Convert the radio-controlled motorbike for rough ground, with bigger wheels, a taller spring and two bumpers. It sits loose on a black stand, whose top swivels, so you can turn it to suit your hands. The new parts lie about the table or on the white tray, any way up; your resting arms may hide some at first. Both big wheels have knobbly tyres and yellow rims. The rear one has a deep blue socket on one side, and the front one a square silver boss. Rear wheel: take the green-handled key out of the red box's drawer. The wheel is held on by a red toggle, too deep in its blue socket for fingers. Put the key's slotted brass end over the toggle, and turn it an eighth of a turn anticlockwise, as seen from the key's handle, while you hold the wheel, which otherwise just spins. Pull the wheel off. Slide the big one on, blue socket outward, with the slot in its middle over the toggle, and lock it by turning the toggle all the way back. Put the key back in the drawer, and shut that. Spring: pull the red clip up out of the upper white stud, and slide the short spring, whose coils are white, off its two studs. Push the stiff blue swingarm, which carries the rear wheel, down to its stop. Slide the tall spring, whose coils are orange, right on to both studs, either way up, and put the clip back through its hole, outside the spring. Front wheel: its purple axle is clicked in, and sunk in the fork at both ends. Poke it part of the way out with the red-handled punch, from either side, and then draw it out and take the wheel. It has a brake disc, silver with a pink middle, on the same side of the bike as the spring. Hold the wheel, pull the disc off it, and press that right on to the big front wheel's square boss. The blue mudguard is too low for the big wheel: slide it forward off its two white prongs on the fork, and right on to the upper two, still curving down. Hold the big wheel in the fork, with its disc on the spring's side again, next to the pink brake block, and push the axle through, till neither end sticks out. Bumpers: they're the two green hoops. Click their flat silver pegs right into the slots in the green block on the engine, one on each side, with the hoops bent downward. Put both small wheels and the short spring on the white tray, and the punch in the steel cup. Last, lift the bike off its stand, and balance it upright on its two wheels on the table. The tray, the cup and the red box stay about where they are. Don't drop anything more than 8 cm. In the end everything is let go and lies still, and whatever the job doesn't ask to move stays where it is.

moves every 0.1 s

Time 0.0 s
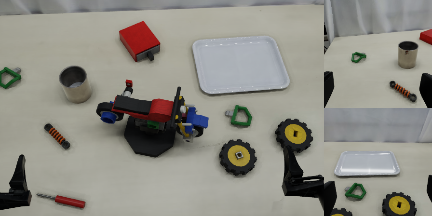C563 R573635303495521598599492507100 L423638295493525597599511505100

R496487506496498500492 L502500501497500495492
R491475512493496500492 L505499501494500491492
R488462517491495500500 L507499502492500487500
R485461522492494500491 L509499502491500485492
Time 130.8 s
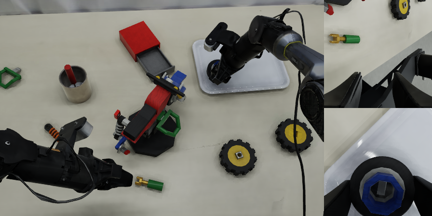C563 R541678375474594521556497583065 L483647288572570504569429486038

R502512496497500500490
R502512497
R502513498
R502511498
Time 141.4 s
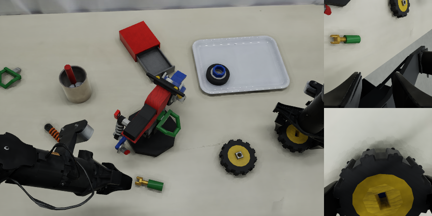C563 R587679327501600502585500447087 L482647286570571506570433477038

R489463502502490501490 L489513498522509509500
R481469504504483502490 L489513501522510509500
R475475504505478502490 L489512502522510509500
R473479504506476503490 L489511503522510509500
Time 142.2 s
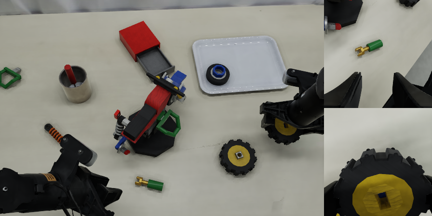C563 R573668328495599510599506489087 L477653285559577524568467435038

R472486496505475502490 L492506507522511509500
R472487495505476502490 L493505508522511509500
R472487495505475503490 L493504508522511508500
R472487494505475503490 L494503509522511508500
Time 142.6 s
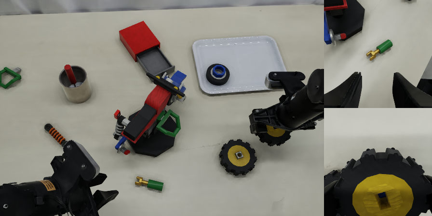C563 R565665326490599512598508516087 L475654287556576533560490421038

R472487494506475503490 L495502509522512509500
R472488493506476502490 L496501510522512509500
R472488493506476502490 L497500510522512509500
R473489493506475502490 L499500509522512509500
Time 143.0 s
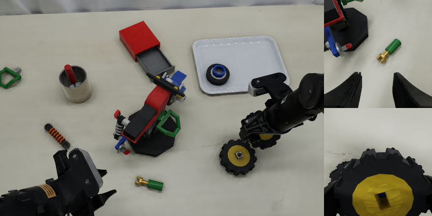C563 R557663323485598513591509541087 L475655289554573541547514413038

R473489494507475503490 L500499509522512508500
R473489493507475503490 L501497509522512508500
R473489492507476503490 L502497508522512508500
R473490492507476503490 L504496508521513508500
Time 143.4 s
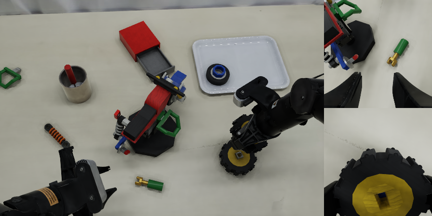C563 R549662319479597513576508564087 L475654290555568549532538413038

R473490492507476503490 L505497507521513509500
R474491491508475503490 L506497506521513509500
R474491490508475503490 L507498505521513509500
R475491489507475503490 L508498505520512508500
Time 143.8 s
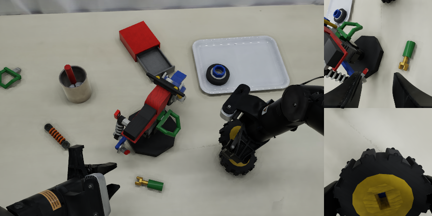C563 R542661315474596511556506583087 L478651291558560554512560421038

R475491489507476503490 L508498505519512508500
R475492488507476504490 L510498503519512508500
R475492487507476504490 L512498501520514508500
R476493487507476504490 L513498500521514508500
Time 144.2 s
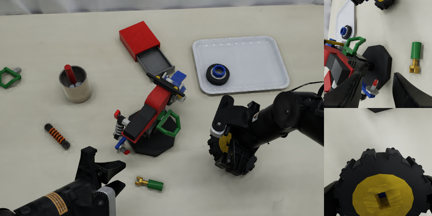C563 R535661311469595508532502595087 L482650292562554557495575434038

R476493487507476504490 L514498500520514507500
R476493486507476504490 L515498498520514507500
R477494485507475504490 L517498496520514507500
R477494484507475504490 L518499494520515507500
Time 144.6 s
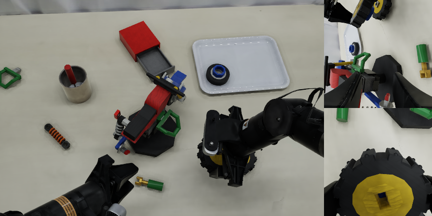C563 R529661305464593504506498600087 L488650291567549556477585453038

R478495483507476504490 L518498493520515507500
R478495483506476504490 L519499491519515506500
R479496483506476504490 L520500489519515506500
R480496483506477504490 L521502491517514505500
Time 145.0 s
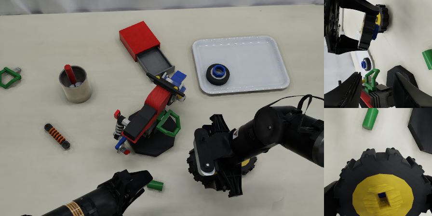C563 R523662299461592500480492598087 L494650288573544553463590476038

R482497483505479504490 L521502494515512504500
R485498487504483504490 L518501496512509502500
R488497490503487504490 L516500500508505500500
R490497492502489503490 L513501504504502499500
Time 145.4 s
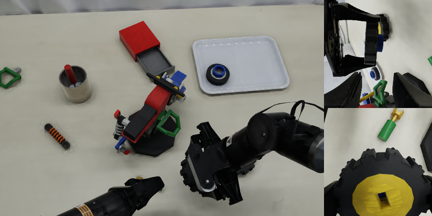C563 R520662295459591496463487592087 L499651286576542550458590489038

R491498492502491503490 L512501505
R492498493501492502490 L510501506
R492498493501492502490 L509501506
R492498493501492502490 L509502507501500498500
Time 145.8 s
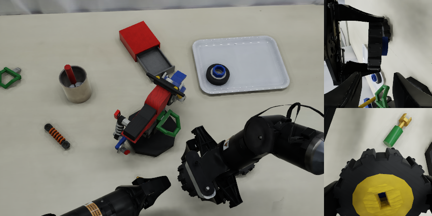C563 R519663293459591494455486588087 L502652287576542549457590491038

R492497494501493503490 L508501506
R494497496500495503490 L506500505
R495497497500498502490 L504499504
R496497498 L502499504
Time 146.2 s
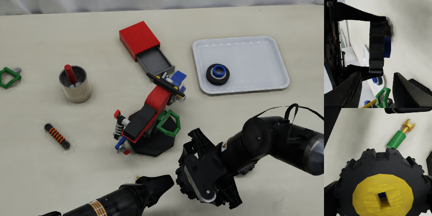C563 R518663292459591493451485586087 L503653288577541549457590492038

R497496498 L502499503
R497496499 L502499503
R497496499 L502499503
R497496499 L501498503
R497496499 L501498503
R497496499 L501499503
R497497499 L501499503
R497497499 L501498503
R498497500 L501498503
R498497501 L501499503
R498497501 L501499503
R498497501 L501498503
R498497501 L501498503
R498497501 L501499503
R498497501 L501499503
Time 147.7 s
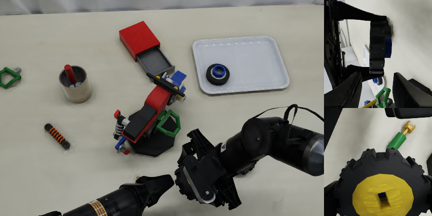C563 R517663292458591493451485586087 L503653288577541549457590492038

R499497501 L501498503
R499498501 L501498503
R499498501 L501499503
R499498501 L507501505
R499498501 L513505508
R499498501 L516506509
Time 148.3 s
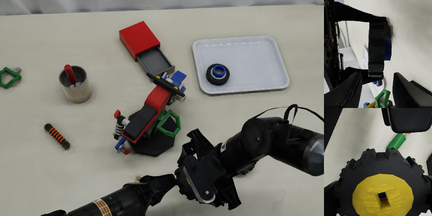C563 R517663292458590493452485586087 L505654289577541549457590492038

R499498501 L516505509
R499498501 L513504508501500498500
R499498501 L511503507
L509503506
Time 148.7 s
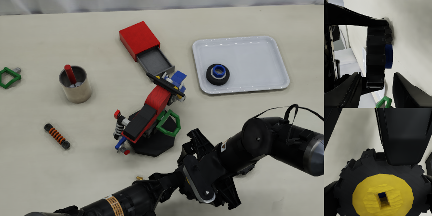C563 R517662292458590493452484586087 L509656291577541549457590493038

L509503506
L508502506
L507501506
L507501506
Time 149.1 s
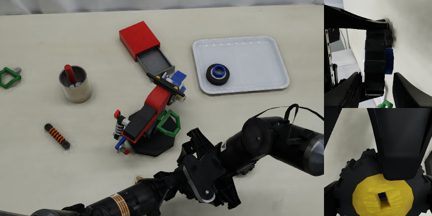C563 R517662292458590493452484586087 L511657292577541549457590493038

L505501505500500498462
L504500504500500497462
L502500503500499498478
L501501503499499498479
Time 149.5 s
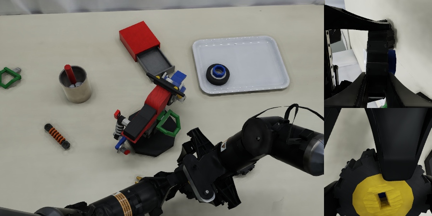C563 R517662292458590493452484586087 L512657292578540548457590493021

L501501503499499498479
L501501503499499499479
L501501503
L501501503
L501501503
L501501503
L501501503
L501501503
L501501503
L500501502
L500501502
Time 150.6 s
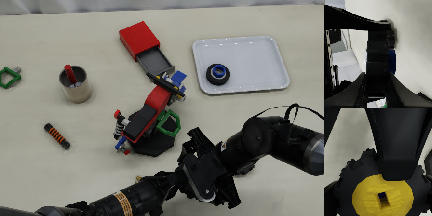C563 R517662292458590493452484586087 L513657292578540548458590493021

hold
hold
hold
hold
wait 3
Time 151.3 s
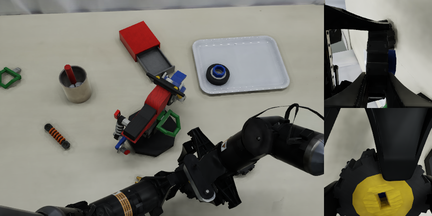C563 R517662292458591493452484586087 L513657292578540548458590494021

R499500499500499501514
R499500499500499501513
R499500499500499500511
R503502501 L500497500
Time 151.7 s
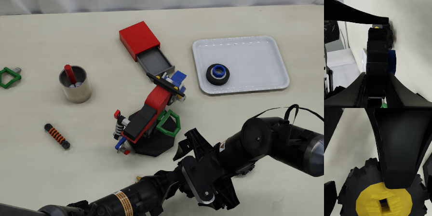C563 R515661291456589493450482585099 L512658293577541549458590491021

R505503502 L500496499
R506504503499502498500 L500497499
R506504503499502498500 L500497499
R507504503499502498500 L500497499
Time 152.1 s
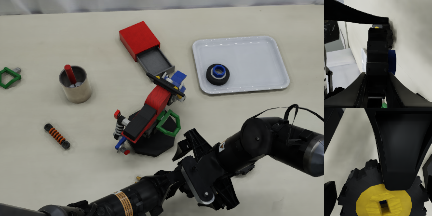C563 R515661291456589492450482585099 L512658293577541549458590491021

R513490503499503498500 L490493496497496496490
R519477504499503498500 L480489494491492493490
R518480504499503497500 L481490495491493494490
R518480508500506497496 L484492497489491492490
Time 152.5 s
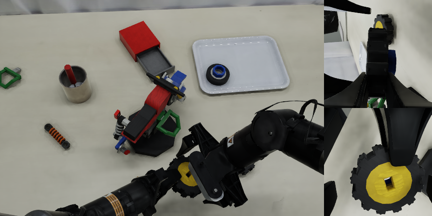C563 R517654291455589492449481584098 L508656292576540551465591480021

R518478513500510496500 L486496498487490492490
R514475522501517497484 L485499500484487491490
R510475529501522498486 L486499501483486491490
R507478533501526499480 L487500501482486490490
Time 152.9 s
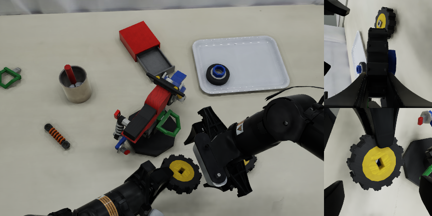C563 R518644297453588500461479590079 L504656293572542556479589461021

R506479535500528499486 L487501501482486490490
R506481535499529499479 L488502501482486490490
R506483535499529500485 L489502501483486490490
R507487534498529500480 L489502501483486490490
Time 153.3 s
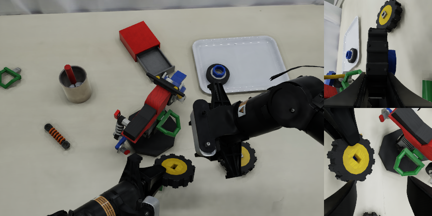C563 R516636306453587513486478597051 L501657294567544559497582442021

R507490534497529500486 L489502501483486490490
R506492535497529501486 L489503501483485489490
R505494536497529501492 L490503500483485489490
R505496537496528502500 L490503500483485489490
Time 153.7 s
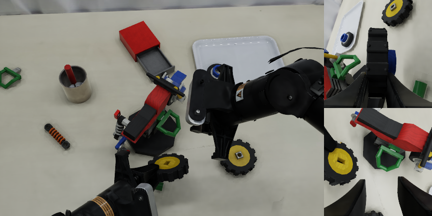C563 R515631314456587522513483598034 L498658295562548563519569430021

R504498538497528502500 L490504500484486489490
R504501538496528502500 L491503499484486489490
R505503539496529502500 L492503499484485489490
R504509537496527502500 L492504499484485489490
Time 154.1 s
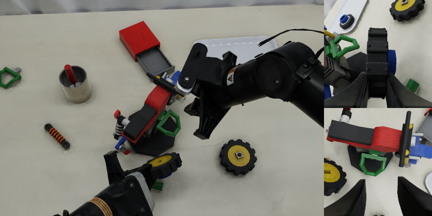C563 R514630323459587527538489592034 L495660296556552565539552424021

R503514536497525502500 L493503499484485488490
R500522532499518501500 L495501499487487489490
R498527528500512500500 L497500498490490491490
R500521522501507499500 L499498498494494494490
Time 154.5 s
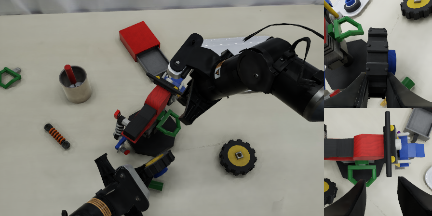C563 R512635330462587531552493585034 L493662296552555566556536426021

R504514515501505498500 L500498498494495494490
R506509511501504498500 L499499498494494494490
R507506510501504499500 L498499498492492493490
R507506510501504499500 L497500498491491492490
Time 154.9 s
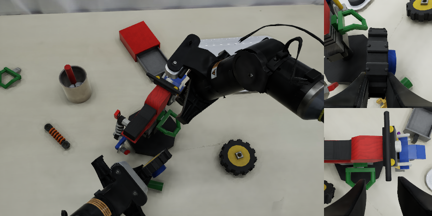C563 R511636330463588531553493585034 L492662296550556566565527429021

R507507510502504498500 L497501498490490491490
R507506510502504498500 L497500498490490491490
R507507510501504498500 L496501499490489490490
R507507509501504499500 L494501499489488490490
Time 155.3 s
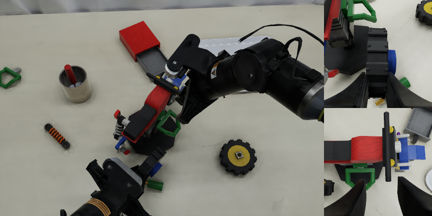C563 R511636330463587531553492585034 L491664296546559566576512436021

R507506509501504499500 L493501501490490491490
R507507509501504498500 L492501502492492493490
R507507509501504498500 L491499503495495495490
R507507509501504498500 L492498503498499498490
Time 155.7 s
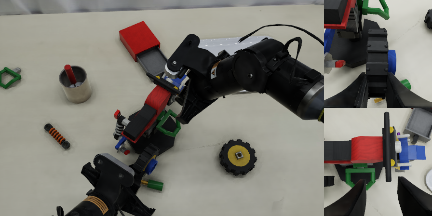C563 R511636330463587531553492585034 L488664298544561566583500444021

R507507509501504499500 L491499502
R507507509501504499500 L491499502
R508507509501504498500 L491499502
R508507509501504498500 L493499501
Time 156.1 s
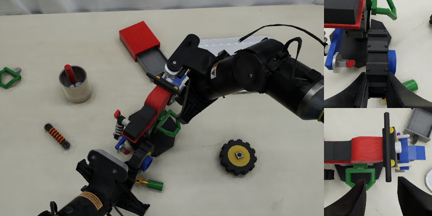C563 R511636330462587531553492585034 L486664299544561566583500445021

R508507509501504498500 L496499499
R508507509501504498500 L497499498
R507507509501504499500 L498499498
R507507509501504499500 L498499497
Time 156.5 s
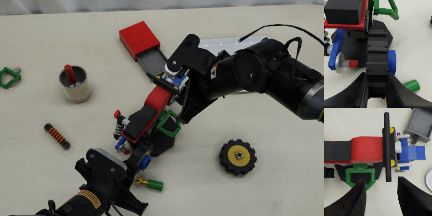C563 R511636330462587531553492585034 L485664300544561566583500444021

R508507509501504498500 L498499497
R508507509501504498500 L498499497
R508507509501504498500 L498500497
R508507509501504498500 L498500497
R508507509501504498500 L498499497
R508507509501504499500 L499499497
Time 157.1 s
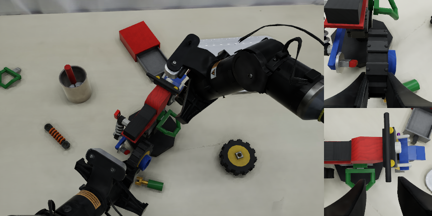C563 R511636331462587531553492585034 L485664299544561566583499444021

R508507509501504498500 L499499497
R508507509501504498500 L498499498
R508507509501504498500 L498499498
R506513511501504499500 L498499498
R505518514500504499500 L499499497
R505519514500504498500 L499499497
R505520512500504498500 L499499497
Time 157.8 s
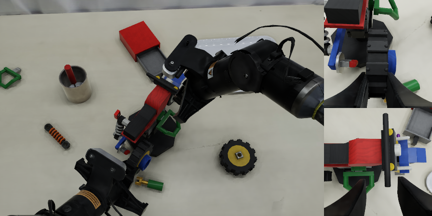C563 R510638332463587531553492585034 L485664300544561566583499444021

R505519511500504498500 L498499498
R505518511501504499500 L498499498
R505518511500504499500 L498500498
R505516510500504498500 L499500498
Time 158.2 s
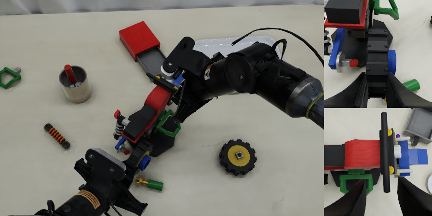C563 R509641333463587532554492584034 L485664299544561566583499444021

R505516510500503498500 L499499498
R505516510501503498500 L499499498
R505514510501503499500 L499499498
R506512508501503499500 L499500498
